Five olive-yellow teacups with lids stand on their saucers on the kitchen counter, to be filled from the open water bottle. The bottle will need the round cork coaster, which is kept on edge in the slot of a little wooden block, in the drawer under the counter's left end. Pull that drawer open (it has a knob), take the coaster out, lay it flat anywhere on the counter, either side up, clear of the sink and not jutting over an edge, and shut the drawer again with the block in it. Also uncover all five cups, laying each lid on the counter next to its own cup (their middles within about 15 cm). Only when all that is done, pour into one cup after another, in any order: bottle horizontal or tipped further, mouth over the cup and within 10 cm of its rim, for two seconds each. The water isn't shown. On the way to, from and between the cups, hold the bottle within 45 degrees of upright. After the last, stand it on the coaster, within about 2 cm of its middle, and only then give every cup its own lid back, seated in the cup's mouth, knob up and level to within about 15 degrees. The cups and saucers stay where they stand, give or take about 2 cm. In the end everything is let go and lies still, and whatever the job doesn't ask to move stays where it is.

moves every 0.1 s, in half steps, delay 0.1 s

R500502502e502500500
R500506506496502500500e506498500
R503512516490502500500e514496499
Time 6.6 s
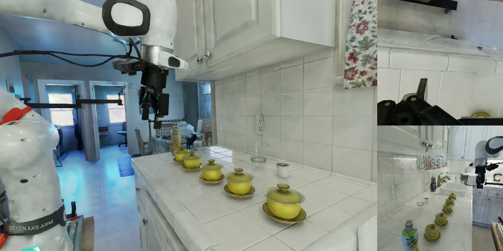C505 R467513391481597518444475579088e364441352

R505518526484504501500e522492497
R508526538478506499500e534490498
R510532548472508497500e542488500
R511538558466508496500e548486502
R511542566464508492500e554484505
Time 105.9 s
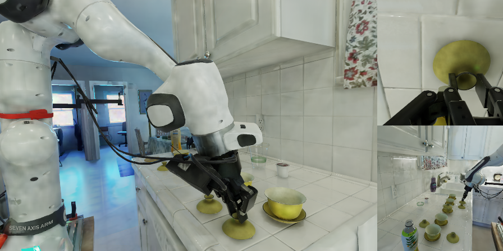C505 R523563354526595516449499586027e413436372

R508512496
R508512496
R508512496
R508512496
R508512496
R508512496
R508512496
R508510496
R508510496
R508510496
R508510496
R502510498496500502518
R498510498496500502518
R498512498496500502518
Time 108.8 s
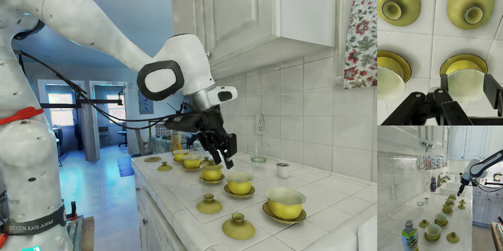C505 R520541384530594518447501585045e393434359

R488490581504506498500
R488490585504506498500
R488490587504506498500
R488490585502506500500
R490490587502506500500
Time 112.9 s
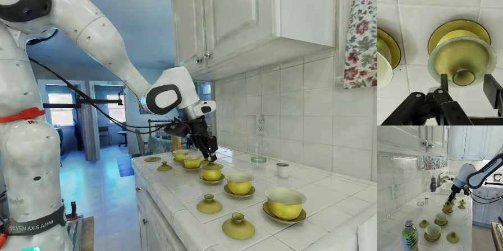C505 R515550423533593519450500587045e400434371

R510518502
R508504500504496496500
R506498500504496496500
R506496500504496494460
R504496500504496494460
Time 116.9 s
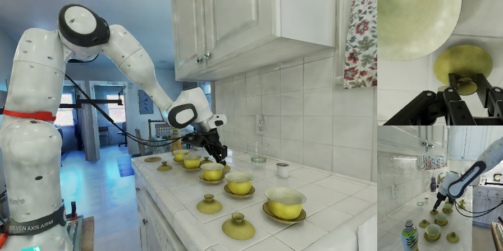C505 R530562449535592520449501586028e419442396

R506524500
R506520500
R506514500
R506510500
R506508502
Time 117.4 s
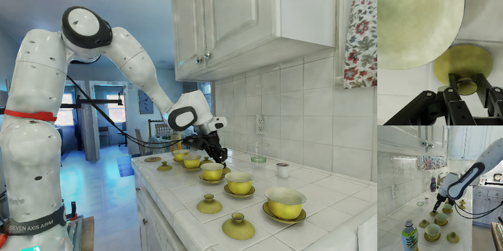C505 R530564449535592520449501586028e420443397

R506506502
R506504502
R506502504
R506500504
R504500504
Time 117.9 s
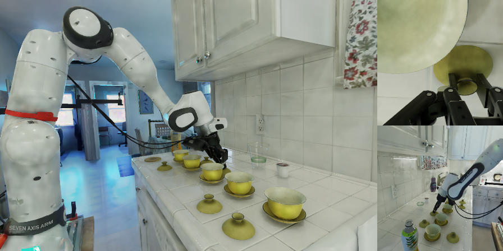C505 R530565449534592520449500586028e421443397

hold
hold
hold
hold
hold
R498500498500500502518
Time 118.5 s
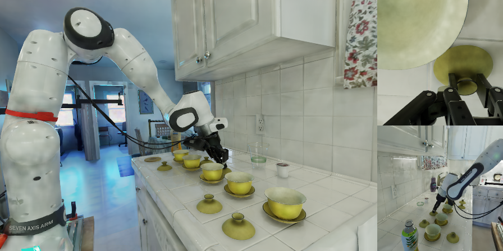C505 R531565449535592520449501586028e421443397

R498500498500500502518
R498500498500500502518
R498500498500500502511
hold
hold
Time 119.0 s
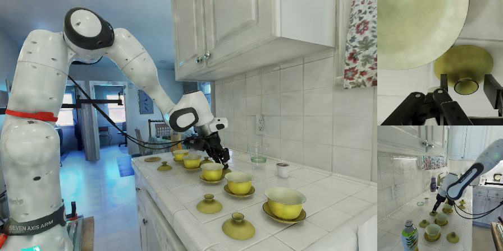C505 R531565449535592520449500586045e421443397

hold
hold
hold
hold
hold
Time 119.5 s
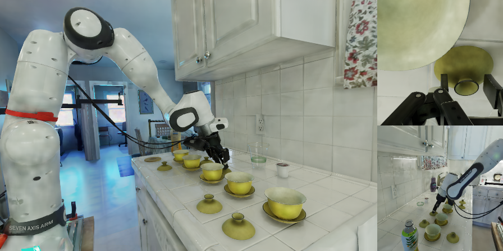C505 R531565449534592520449500586045e421443397

hold
R498474500500500500540
R500450500500500500540
R498420500500500498540
R496400496500502498531
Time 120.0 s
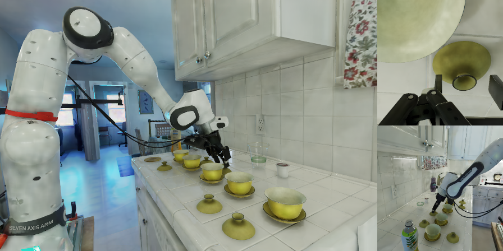C505 R532561450534592521448500585066e420442395

R492406492500504500522
R488418493500504500513
R488450493500504500505
R488476495
R490494496
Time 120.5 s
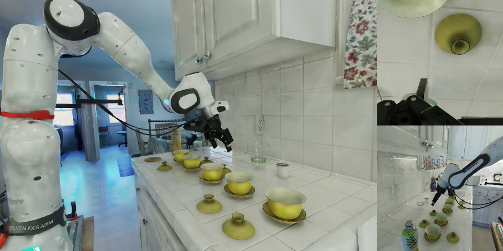C505 R532547450534591522447499585088e415439390

R490502496496506500500
R490504496496506500500
R492502494
R492502496
R494502494
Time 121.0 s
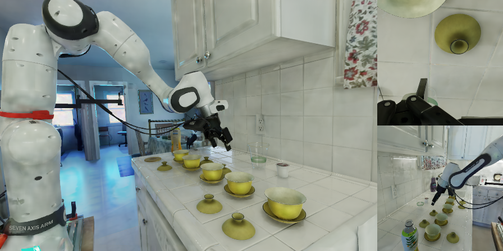C505 R531547450534592520449500586088e414439390

R494502496
R496500496
R496498498
R498496500
R498496500
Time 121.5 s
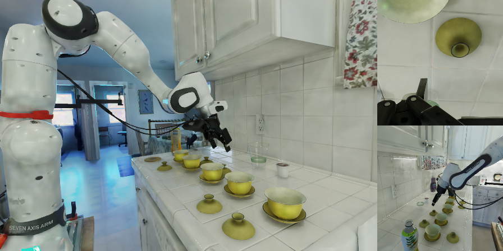C505 R531547449534592519450501586088e414439390

hold
hold
hold
R500500504e500500502
R496500510502496500500e500500502
R493500516504492500500e500500502
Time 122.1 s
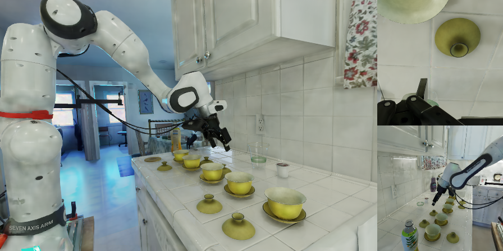C505 R530547449534592520449500586088e414438389

R485500527506488502500e498500502
R478500539508482502500e496500502
R470498551512478503500e494500504
R463498560514472501500e494498504
R457496566514470501500e492498502
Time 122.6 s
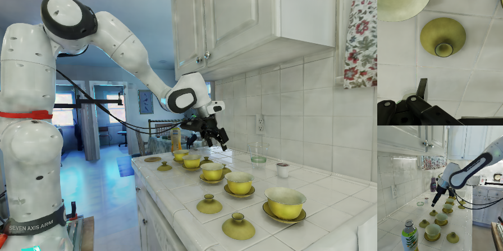C505 R526547456531591527442496582088e413438390

R451496570516466501500e490498502
R445494575518464499500e490498502
R442492577520462497500e488498503
R436492579520462497500e488498503
R432490581522462495500e486498503
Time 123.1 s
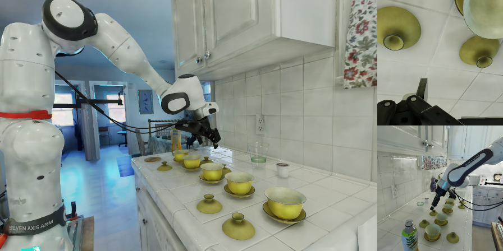C505 R516546470524588542427488567088e411438391

R430488583524460493500e486498503
R428488583524460491500e486498501
R426486582526462489500e486496501
R426484580525464487500e486496501
R423484576525466485500e486496499
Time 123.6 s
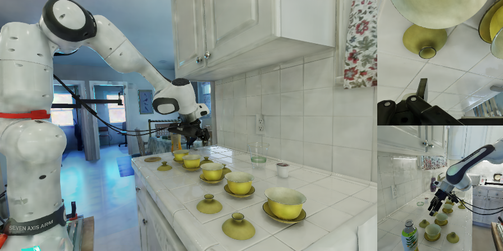C505 R502544486516579559413483546088e408438392

R425482572525466483500e486496499
R425482568525470481500e486496499
R429482563525472481500e486496499
R433482559523474479500e488498499
R437482555521478479500e488498499
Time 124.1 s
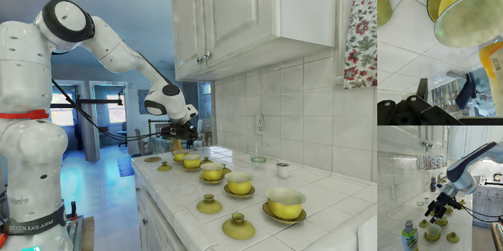C505 R487541499511568573405486527088e405437392

R440482551521480479500e488498499
R444484545519484481500e490498498
R450486538517486481500e490498498
R455488532515488483500e492498498
R463490528513490483500e494498498
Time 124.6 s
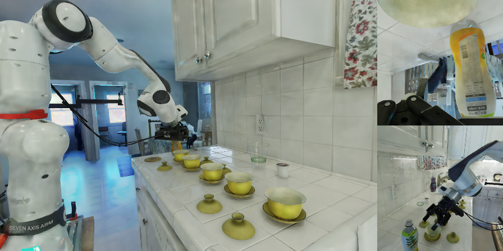C505 R476538508509558581401494516088e403437392

R469492521511492485500e494498498
R479494517507494488500e496500500
R486496511506496492500e498500500
R494498506504498494500e500500500
R498500502504500496500
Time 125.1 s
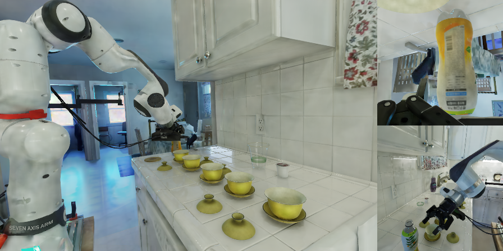C505 R472537511509555583401498512088e402436392

hold
hold
hold
hold
hold
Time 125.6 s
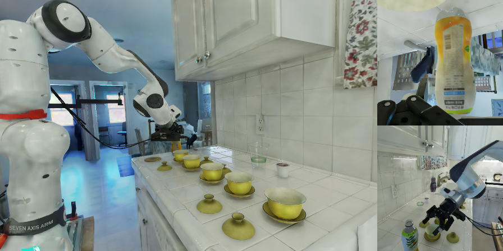C505 R471537512510554584401499512088e402436392

R504500498
R504500500
hold
hold
hold
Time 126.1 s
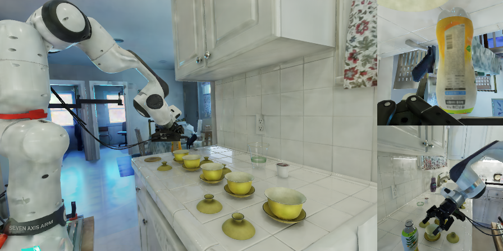C505 R472537512510553584401500512088e402437392

hold
R505508524
R508516548
R515522567
R520528579
R524532575
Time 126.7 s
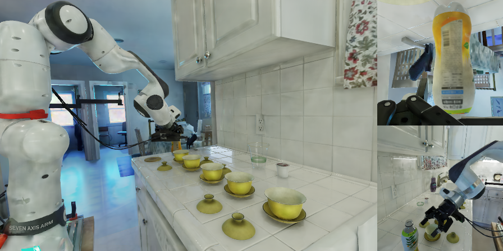C505 R471537517509552585401499511088e404438395

R525532567
R523528559
R520524551
R518520545
R516518537496504496500
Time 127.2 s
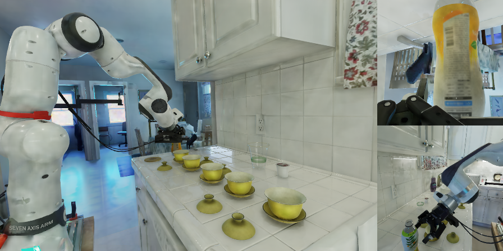C505 R473540525508552585401498511088e407440401

R516516533496504496500
R513516531496504496500
R514516533494504496500
R514518533494504496500
R513518527494504496500
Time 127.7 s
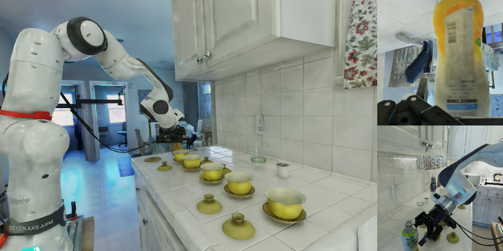C505 R473540528508551586401499510088e409442404

R513518523494504498500
R513516517494504498500
R511514516494504498500
R511514514494504498460
R511514514494504498460
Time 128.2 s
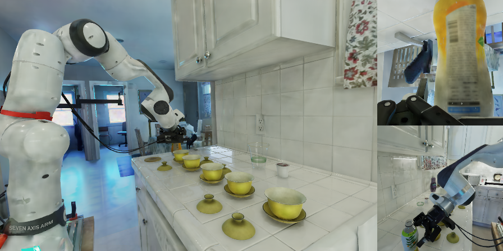C505 R474541529508551585401499510085e409443406

R509512514494504498460
R506510510496502498460
R504506506498502500460
R504504500498502502460
R504506496498502502460
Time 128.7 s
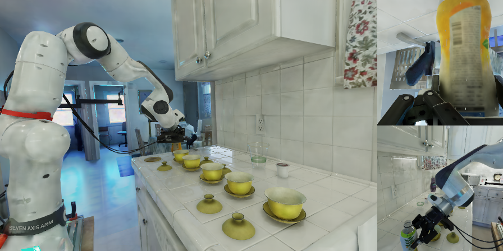C505 R474542532510553584401500512063e410444407

R502504496498500502460
R502504496
R502504496
R500504494
R500504494
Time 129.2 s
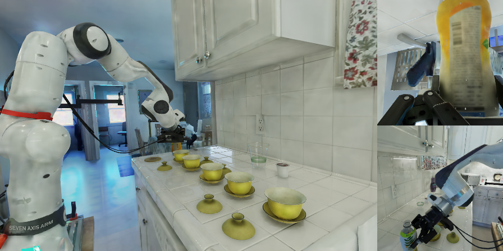C505 R475542532510553584401500512063e410444408

R500504496
R500504496
R500504496
R500504496
R500504496
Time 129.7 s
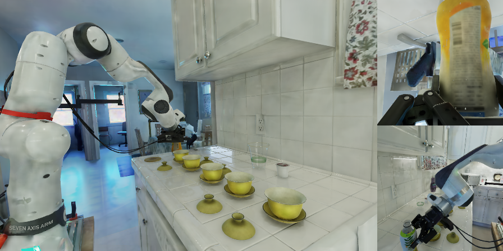C505 R475542531510553584401500512063e409443407

R500504496
R500504496
R498504496
R498504496
R498504496
R498504496
R498504496
R498504496
R498466496
R498428494
R506400466502506504490
R513374441506514508490
R518360411511520512490
R521358391511524516490
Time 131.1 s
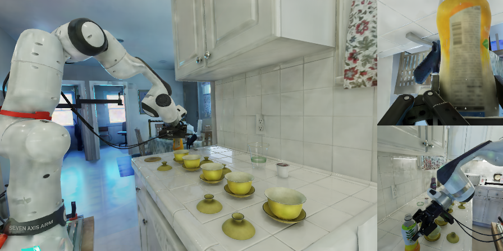C505 R479534525512556582401497516063e407441402

R508388414511518512490
R504408420511516512490
R502426424509514512490
R506434420509516514490
R512440415509516514490
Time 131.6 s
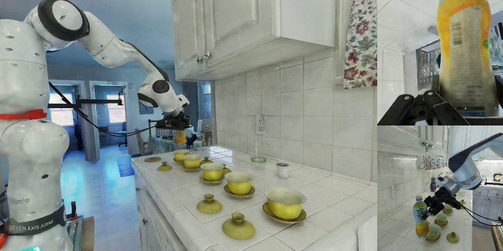C505 R485524508517556581404489528063e401436388

R514444411511518514490
R514446411511518514490
R512448411511516516490
R512450411511516516490
R510450413511516516490
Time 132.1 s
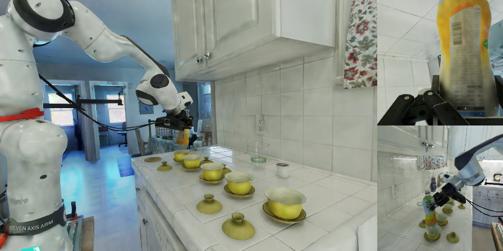C505 R491523490523558578410481540063e398434379

R510450415511516516490
R510450415511514514490
R512450417511514514490
R512452417511514514490
R514452417509516516490
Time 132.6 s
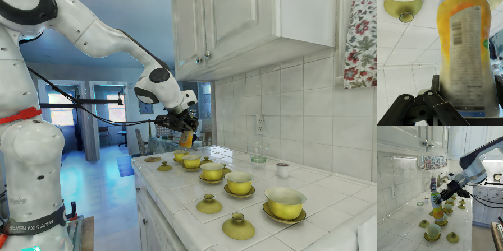C505 R497523472526561575418473551063e393433371

R514452417509516514490
R514452417509516514490
R516452419509516514490
R516454419509516514490
R518454419507516514490
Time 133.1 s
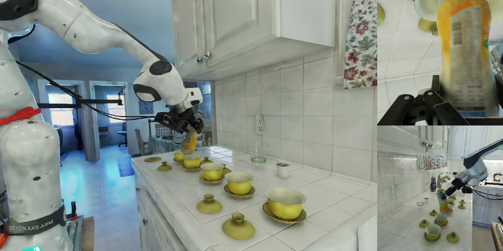C505 R503524455529565570428466560063e390434366

R518456419507514514490
R520456419507514514490
R522456421505516514490
R522458421505516514490
R522458423505516512490
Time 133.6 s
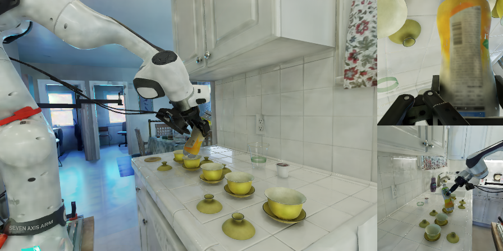C505 R508525437529570566439461569063e387434363

R526458423505516512490
R528456423503514512490
R532454422503514512490
R536454424503514512490
R540460424501516512490
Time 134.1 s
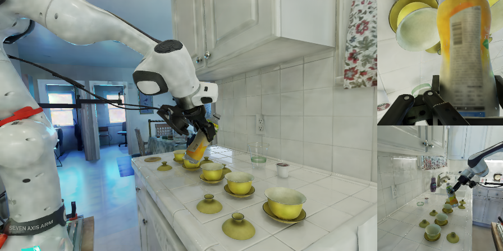C505 R512526419528574561450457576063e386434363

R545466426501516514490
R545478426499514518490
R545486428499514522490
R543488436501512520490
R530490463505508530490
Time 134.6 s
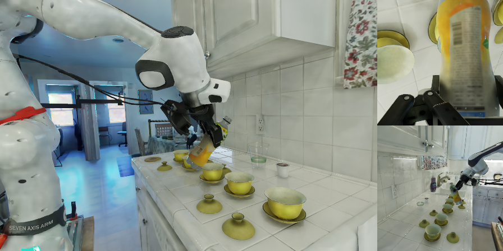C505 R516529402524579556464454581063e390434365

R513490485510504540490
R504488504514502545490
R503488512514502549490
R505488514514502549490
R507488516514500551490
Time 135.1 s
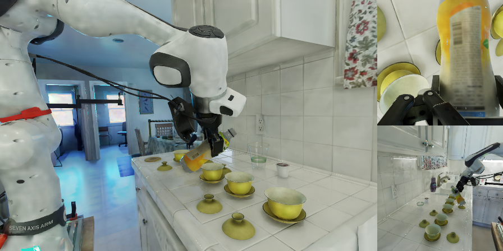C505 R512534400501580561482441578063e402435368

R511488516516500551490
R515486515516500551490
R519486517518502551490
R525484519518502547490
R531478521518502533490
